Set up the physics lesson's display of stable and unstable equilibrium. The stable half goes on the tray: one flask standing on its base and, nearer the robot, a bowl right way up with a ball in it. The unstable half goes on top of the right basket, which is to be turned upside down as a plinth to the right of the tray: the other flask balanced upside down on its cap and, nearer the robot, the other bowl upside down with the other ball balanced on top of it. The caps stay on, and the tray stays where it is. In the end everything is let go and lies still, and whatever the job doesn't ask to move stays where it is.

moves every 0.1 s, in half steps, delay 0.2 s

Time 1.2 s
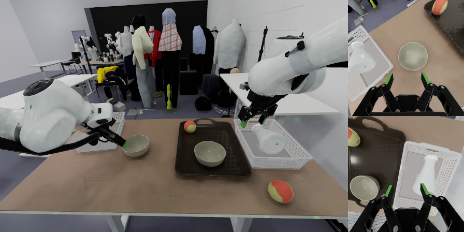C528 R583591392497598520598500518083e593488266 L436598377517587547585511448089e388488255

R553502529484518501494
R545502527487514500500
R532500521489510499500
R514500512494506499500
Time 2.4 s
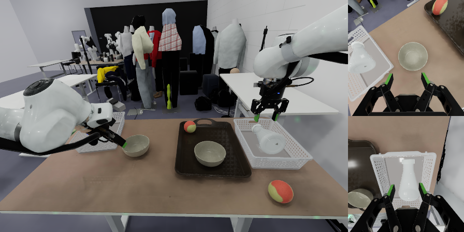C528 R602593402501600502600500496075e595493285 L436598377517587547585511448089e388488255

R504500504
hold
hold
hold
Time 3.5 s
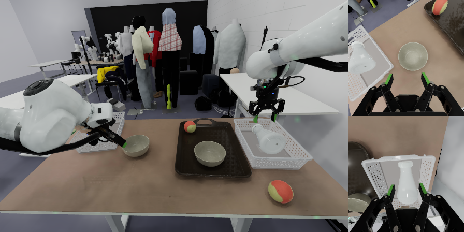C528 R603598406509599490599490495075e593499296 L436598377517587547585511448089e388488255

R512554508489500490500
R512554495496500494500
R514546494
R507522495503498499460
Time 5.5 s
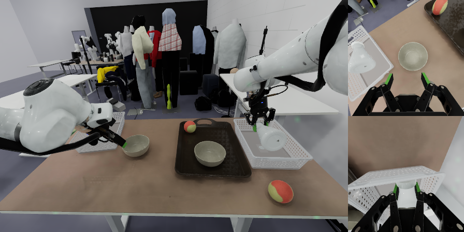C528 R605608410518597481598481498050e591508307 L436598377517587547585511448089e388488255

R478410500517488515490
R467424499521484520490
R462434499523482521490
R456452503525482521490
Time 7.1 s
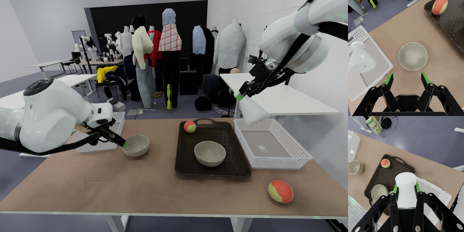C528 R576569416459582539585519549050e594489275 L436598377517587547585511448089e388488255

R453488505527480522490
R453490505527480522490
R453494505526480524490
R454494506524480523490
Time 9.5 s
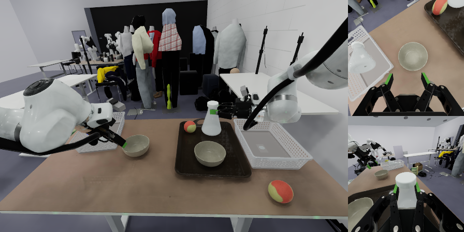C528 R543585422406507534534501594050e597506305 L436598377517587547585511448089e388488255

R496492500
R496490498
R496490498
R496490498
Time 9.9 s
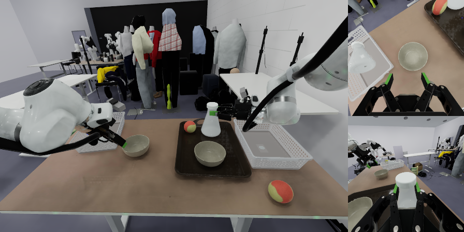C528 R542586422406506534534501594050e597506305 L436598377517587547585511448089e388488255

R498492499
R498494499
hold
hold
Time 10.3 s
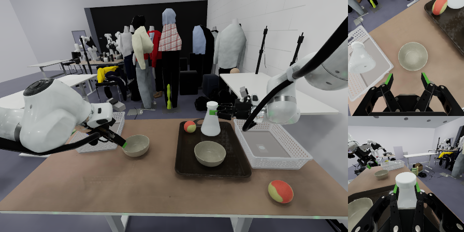C528 R542585422406506533533500594050e597506305 L436598377517587547585511448089e388488255

hold
R500506500
R500512500
R500512500
R500510500
R500508500
R499510502
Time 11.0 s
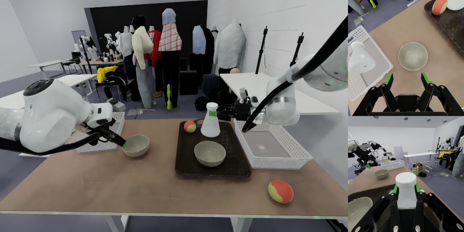C528 R542587421406506533533501594050e597507306 L436598377517587547585511448089e388488255

R499512502
R499512502
R499516502
R500500500
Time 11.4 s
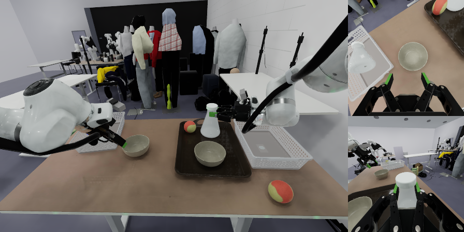C528 R542588421406505533533501594050e597507306 L436598377517587547585511448089e388488255

R500500500500500500490
hold
hold
R500500500500500500526
R500500500500500500526
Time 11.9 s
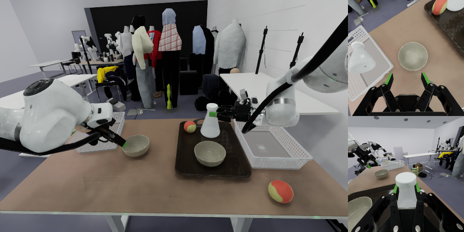C528 R542588421406505533534501594050e597507306 L436598377517587547585511448089e388488255

R500500500500500500526
R500502500500500500519
R500502500500500500509
hold
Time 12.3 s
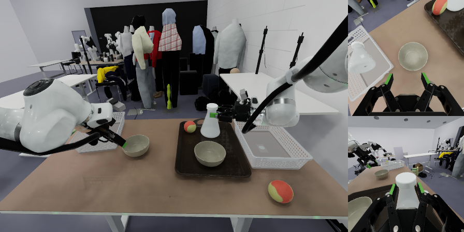C528 R542587421406505533534501594071e597507306 L436598377517587547585511448089e388488255

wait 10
R525494490 L521492513499494497500
R551488483 L541482525497490496500
R571482471 L554482531493480492500
R565482468499498497500 L547486530490470488500
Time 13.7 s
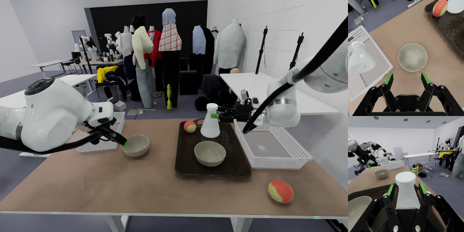C528 R545587421406505534534501594075e598507306 L439597378517586547586510450089e389488256

R550484458496498485500 L541490525492468489500
R546482454496498478500 L542488523492468489500
R535478444494498468500 L541488525492466489500
R526484439492498462500 L540490527490466488500
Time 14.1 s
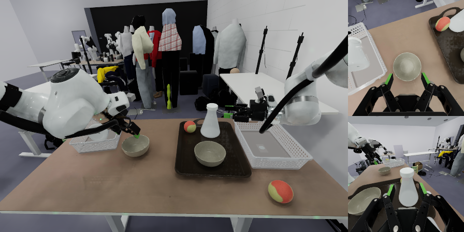C528 R558584414406510533533499594075e601502299 L449594384515588545595499469089e394488261

R516492441491500460500 L543492526490468488500
R513488442493500461500 L544492524490468488500
R514494445493498461493 L543492526492468489500
R516496445491498460493 L545492527492468489500
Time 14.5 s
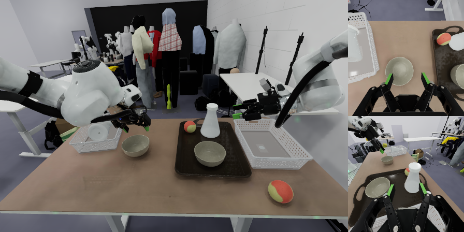C528 R563580403412536531531495595075e599493283 L458592389513590542599488494089e397489268

R514498449491500460492 L546494528493468487500
R515498447491500460500 L546494528492468489500
R513500448493498461495 L549496527492468489500
R513502451493498461500 L549496527490468488500
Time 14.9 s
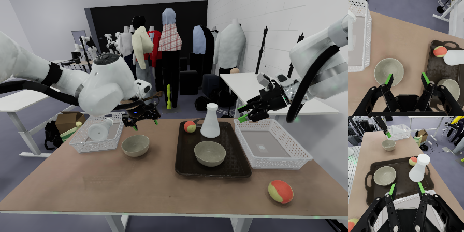C528 R566579392426561527528491596067e596488267 L467591394512591540596479518089e399491276

R514506454493500461495 L550498530491468487500
R515506452491500460500 L550498530490468488500
R514508454493500461494 L553500529492468489500
R514508454493500461500 L552500530492466489500
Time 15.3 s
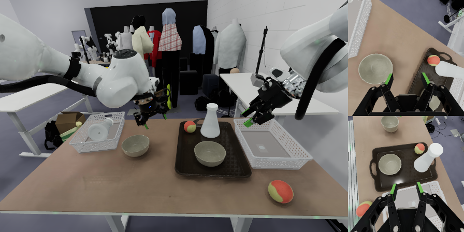C528 R569580382445581522523489597061e594486255 L477590400512592536586472542089e402495285

R515510456494500459494 L553502533492468489495
R515510456494500459500 L555504534492468489495
R513510460493500461495 L557504533492468489500
R513514457493500461500 L556506530492468489500
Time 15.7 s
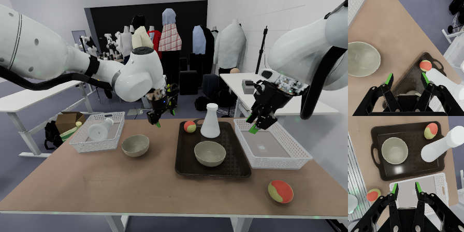C528 R571581373470594517519488598055e591486246 L488591406512594533571469563086e407500294

R513514460494500459495 L555506532492470489500
R513514460496500460500 L556510535492472489500
R512514463496500464494 L552510530492474489500
R511510470496500469500 L544506524495478493500
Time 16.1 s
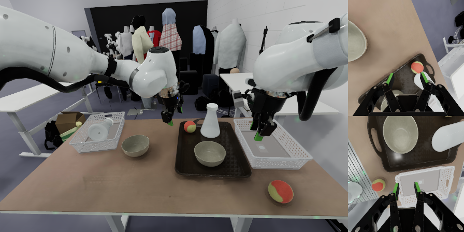C528 R573584365494599513514488598051e587487241 L499592411512594531554467578084e413507302

R509508478496500476500 L533502519496482494500
R508502488498502486500 L519500512497490496500
R506502492499502488495 L515502510497492496500
R507502490499500488495 L515502510497492496500
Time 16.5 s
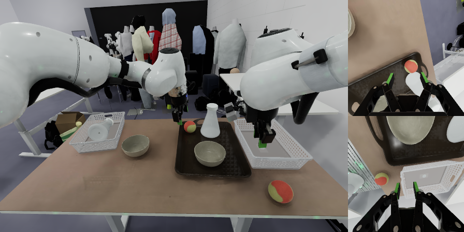C528 R574587358518598509511489599044e583488238 L508595417514595529538468587084e420516308

R502504487499500488500 L521502508497492496500
R503504490498500490500 L517502506496492498500
R504502491499500488500 L512500508498492499500
R504502493501500489500 L512500508498494499500
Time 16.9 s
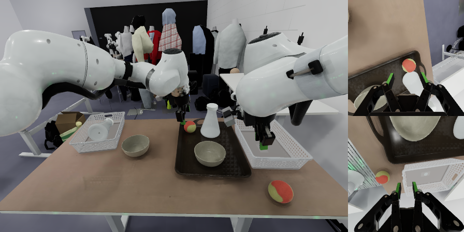C528 R575588356525597508510490599039e582488238 L512596419515595528532469589084e423519310

R504502493500500491500 L514502507499494497500
R505502494499500493500 L513502506499494497500
R504498497 L505498503
hold
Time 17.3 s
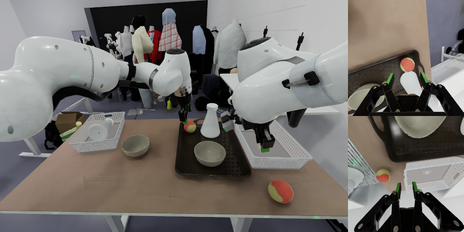C528 R575589355531595507508490599039e581488238 L514596420515595528527469591084e425522311

hold
hold
hold
hold
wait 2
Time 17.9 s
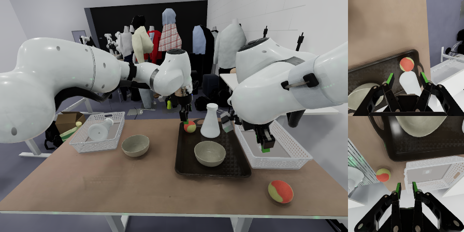C528 R576589354532594507508490599039e581488238 L514596420515595528526469591084e425523312

hold
R500516500499500484500 L504522506
R498532499497500470500 L507544513
R493544501498500463500 L513562520
R497540505497502465500 L513560522
R511540505499502466500 L510550521
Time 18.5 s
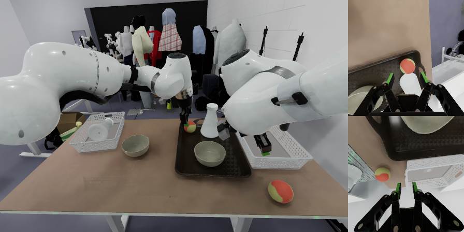C528 R576593354545589506507490599039e580488243 L515602421514595528526470592084e426525313

R511550505498500468500 L510550521
R521548506500500482500 L508546520
R524538505 L507540517
R517516506502500501460 L504516511503500499460
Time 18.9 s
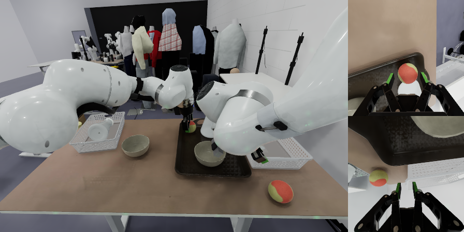C528 R578602354565576505505490599039e580488257 L517613425514595527526470592084e429533316

R504506500500498500460 L502502505502500501460
R496502498500498500464 L502498501500500500460
R498500499499500502474 L500500500500500500460
R498500499499500502484 L500502500500500500460
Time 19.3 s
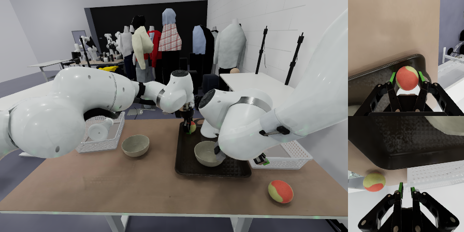C528 R581605355566575505505489599021e581488262 L518616427515595528526469591069e430536317

R498500499499500502488 L501502503500500500460
R498502499500500500488 L499502502500500500460
R498502499500500500488
hold
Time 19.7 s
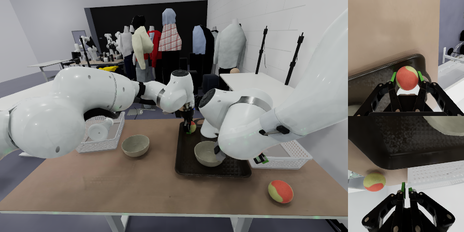C528 R580605355565576505505489599012e581488261 L518616426515595528526469591066e430536317

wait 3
R500472500499500506490 L502478496
R502442501501500512490 L503456490
R506426501504498524490 L505430480500502500490
R509436496504498533490 L506422470499504502490
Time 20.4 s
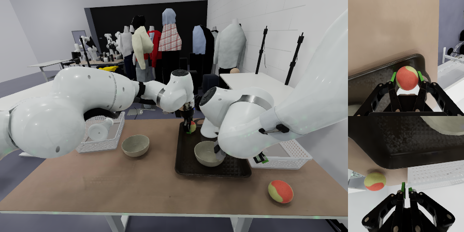C528 R580603355563577504506490599012e581488258 L518615427515595528526469591066e430536317

R513454496501498538490 L510436462496508503490
R513454500501500538490 L510450458496510504490
R509456500501498538490 L512462454496514504490
R514458498504498538490 L513466451495516506490
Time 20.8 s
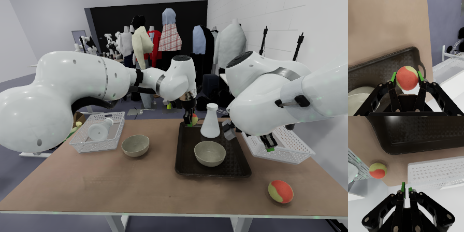C528 R582590355543590506508489599012e580488241 L519601421514595527530469590066e429529313

R519462498504498538490 L513474446493518505490
R518464500504498538490 L513478446492520507490
R520468501501498538490 L514486445494520508490
R524468501501496538490 L515490443494520508490
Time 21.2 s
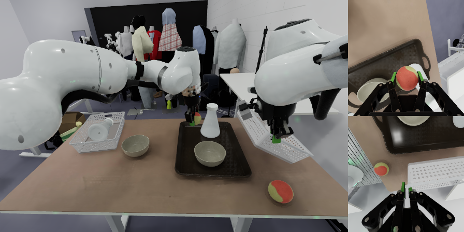C528 R585582355517598508511490599012e584489232 L522595412513597522543474587066e429524310

R524470501503496539490 L516494441494522508490
R526472502504498538490 L513496444492522507490
R525480499502498537490 L512494445492522507490
R527482500501496538490 L515494443494522508490
